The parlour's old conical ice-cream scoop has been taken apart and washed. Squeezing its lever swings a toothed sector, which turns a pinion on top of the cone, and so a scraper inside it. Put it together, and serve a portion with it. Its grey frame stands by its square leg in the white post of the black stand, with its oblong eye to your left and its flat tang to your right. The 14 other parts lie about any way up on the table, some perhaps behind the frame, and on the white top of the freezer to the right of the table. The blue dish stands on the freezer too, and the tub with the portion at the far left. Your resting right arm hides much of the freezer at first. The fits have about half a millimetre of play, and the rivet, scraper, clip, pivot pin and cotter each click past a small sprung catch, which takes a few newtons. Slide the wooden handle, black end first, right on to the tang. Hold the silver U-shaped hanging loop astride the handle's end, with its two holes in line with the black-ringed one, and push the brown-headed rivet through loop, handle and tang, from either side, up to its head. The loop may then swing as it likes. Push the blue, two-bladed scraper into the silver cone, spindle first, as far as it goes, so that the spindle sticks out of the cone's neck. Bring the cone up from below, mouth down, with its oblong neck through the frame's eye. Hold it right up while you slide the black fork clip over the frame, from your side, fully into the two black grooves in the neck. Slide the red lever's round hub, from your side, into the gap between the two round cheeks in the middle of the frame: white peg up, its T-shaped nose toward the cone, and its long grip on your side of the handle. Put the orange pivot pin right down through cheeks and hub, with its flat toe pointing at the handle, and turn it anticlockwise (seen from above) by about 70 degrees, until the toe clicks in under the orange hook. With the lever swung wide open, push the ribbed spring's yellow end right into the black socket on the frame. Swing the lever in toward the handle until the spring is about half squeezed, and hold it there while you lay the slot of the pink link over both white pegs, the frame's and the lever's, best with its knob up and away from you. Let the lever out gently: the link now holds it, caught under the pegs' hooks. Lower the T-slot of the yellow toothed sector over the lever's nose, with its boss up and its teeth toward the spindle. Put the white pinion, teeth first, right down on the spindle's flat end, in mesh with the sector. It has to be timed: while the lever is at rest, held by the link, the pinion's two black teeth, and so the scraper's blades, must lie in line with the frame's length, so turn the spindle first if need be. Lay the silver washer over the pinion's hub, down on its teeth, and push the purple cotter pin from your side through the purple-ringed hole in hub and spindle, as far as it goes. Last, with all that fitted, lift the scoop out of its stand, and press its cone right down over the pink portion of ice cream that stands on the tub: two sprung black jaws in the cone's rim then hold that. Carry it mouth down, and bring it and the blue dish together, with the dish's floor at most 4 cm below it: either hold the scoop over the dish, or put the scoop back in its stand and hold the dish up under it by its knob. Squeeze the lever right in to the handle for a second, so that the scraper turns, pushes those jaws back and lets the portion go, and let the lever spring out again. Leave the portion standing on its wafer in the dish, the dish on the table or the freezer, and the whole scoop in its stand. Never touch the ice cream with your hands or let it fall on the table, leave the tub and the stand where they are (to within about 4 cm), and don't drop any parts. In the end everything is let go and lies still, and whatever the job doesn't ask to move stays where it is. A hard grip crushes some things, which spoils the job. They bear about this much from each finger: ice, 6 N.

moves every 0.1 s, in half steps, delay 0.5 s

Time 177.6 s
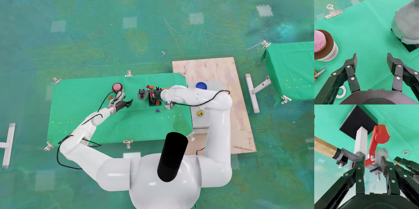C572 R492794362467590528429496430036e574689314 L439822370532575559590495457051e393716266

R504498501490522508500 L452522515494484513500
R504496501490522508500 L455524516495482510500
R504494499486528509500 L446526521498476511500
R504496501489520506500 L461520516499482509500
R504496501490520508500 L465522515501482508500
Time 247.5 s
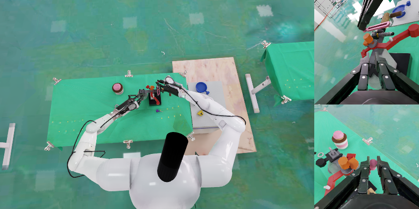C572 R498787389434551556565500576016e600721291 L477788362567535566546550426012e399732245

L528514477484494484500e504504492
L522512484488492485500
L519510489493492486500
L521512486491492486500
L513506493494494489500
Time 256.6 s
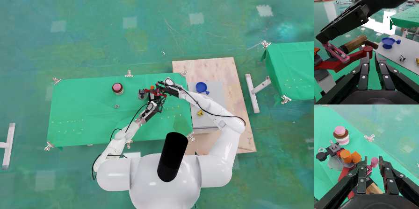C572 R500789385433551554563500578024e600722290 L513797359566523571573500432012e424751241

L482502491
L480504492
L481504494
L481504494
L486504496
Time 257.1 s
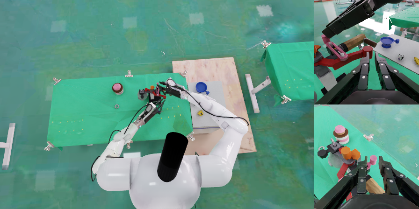C572 R502788385433551554563499578024e603720288 L512797357566523571573500432012e423750239

L483506495
L482504496
L484506497
L491504499
L494504500
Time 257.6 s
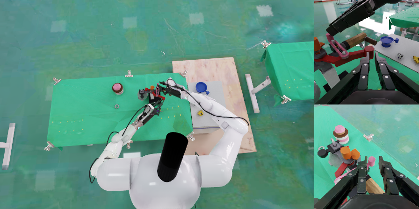C572 R502788385433551554563499578024e603720288 L509796355566523571573500432012e421749236

L492506501
L490508501
L491508503
L494506502
L496502501
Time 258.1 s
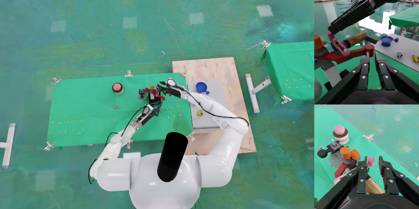C572 R502788385433551554563499578024e603720288 L508796354567523571573500432012e421749235

hold
hold
hold
hold
R526498482495500504526
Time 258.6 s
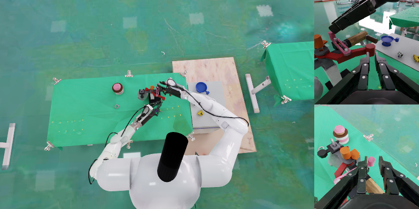C572 R502788385433551554563499578024e603720288 L507797354566523571573501432012e421749235

R550494467491498505526
R565496462489498506517
R566500464489500506500
R568506463489502504500
R567506461491502503500
R543504478494502502500
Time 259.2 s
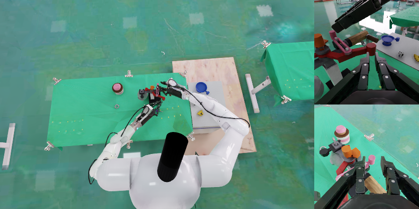C572 R507788382432551552562502579046e606720285 L507797354566523572573501432012e420749235

R543510478494504500500
R551510469494504500500
R566514464494504500500
R541508477
R541512479496504499500
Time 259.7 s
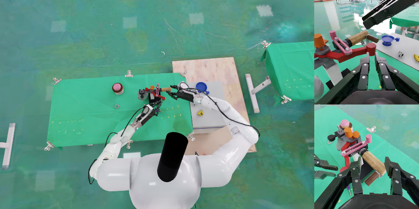C572 R522788374431553549562510578050e614719276 L507797354566523572573501432012e420749235

R551514471496504499500
R566522466493506498500
R541514479496504499500
R539516480497504499500
R550520474497506497500
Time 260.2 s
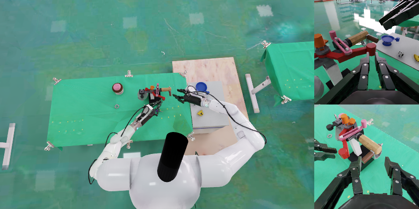C572 R533790368432554549564513575050e619717269 L507797354566523572573501432012e420749235

R567530468494508496500
R540516482497506499500
R538518480497506499500
R548524474497506497500
R564534471496508495500
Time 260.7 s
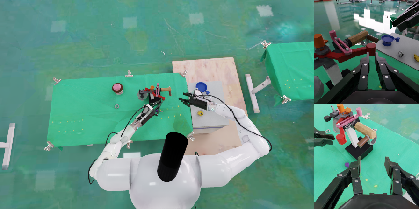C572 R546795361435557549568515572050e623715263 L507797354566523572573501432012e420749235

R540520482497506497500
R535522479497506497500
R545528478498508494500
R560540470497510492500
R538524482499506496500
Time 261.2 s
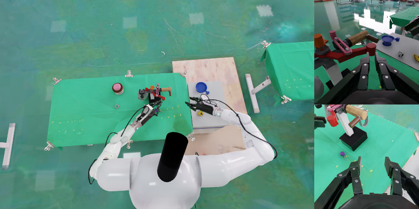C572 R560801356439560552572514568050e626713256 L507797354566523572573501432012e420749235

R536526483497506497500
R544534480498508494500
R554544472497510492500
R534528482499506496500
R533530484498506494500
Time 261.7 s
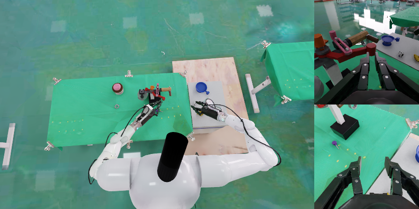C572 R571808350445564554577512563050e627712250 L507797354566523572573501432012e420749235

R540540482497508492500
R548552473497508491500
R526532484499504496500
R521536486497504497500
R525546487497502492500
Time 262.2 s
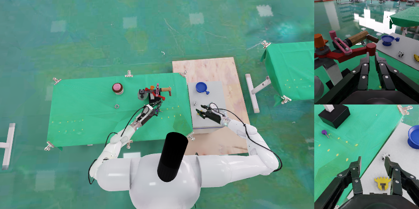C572 R581815346452567557581509558050e627713246 L507797354566523572573501432012e420749235

R528550484497502491500
R520540484495502493500
R509536490496496495500
R503536497496492495500
R494528502497492497500
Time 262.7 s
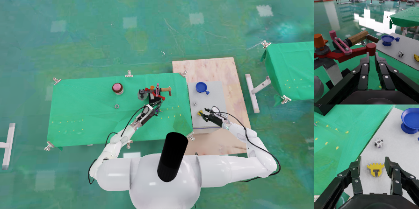C572 R591826342459571558584504555050e626716244 L507797354566523572573501432012e420749235

R490522501499494498500
R494518500499494498500
R493518498497494499500
R496516499
R493516498497496499500
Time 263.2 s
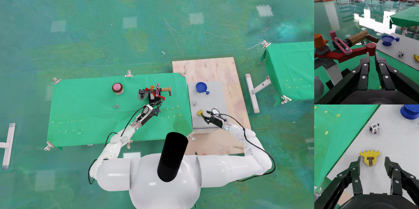C572 R595835340462575554583501556050e623720246 L507797354566523572573501432012e420749235

R493516498497494499500
R494508502
R494504500
R493502498
R495502498
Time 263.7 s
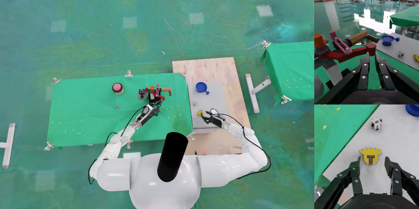C572 R595839340462576552580500559050e621723250 L507797354566523572573501432012e420749235

R495502498
R495502498
hold
hold
hold
